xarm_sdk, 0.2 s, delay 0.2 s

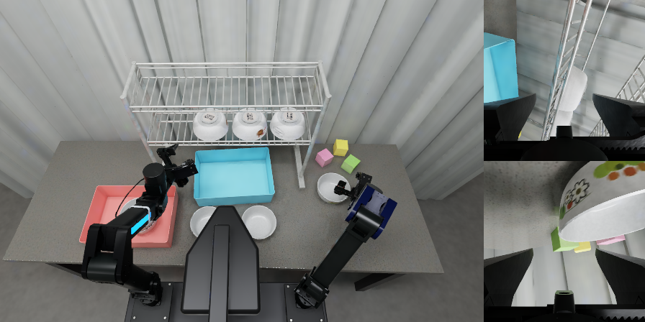R 432 -507 88, 77 -17 -61, 33 93 16, 84. L 447 189 311, 94 -23 -25, 31 23 92, 83. Camera -119 -47 1142, 55 1 -84, 1 -100 -1
right.set_servo_cartesian([432.0, -507.5, 88.1, 165.3, 51.0, 149.0])
right.set_gripper_position(848)
left.set_servo_cartesian([446.8, 188.6, 310.6, 105.3, 16.7, 80.6])
left.set_gripper_position(842)

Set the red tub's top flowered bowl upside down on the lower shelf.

right.set_servo_cartesian([432.2, -507.5, 88.3, 165.3, 50.9, 149.0])
right.set_gripper_position(847)
left.set_servo_cartesian([426.9, 234.3, 281.6, 110.4, 28.0, 88.5])
left.set_gripper_position(849)
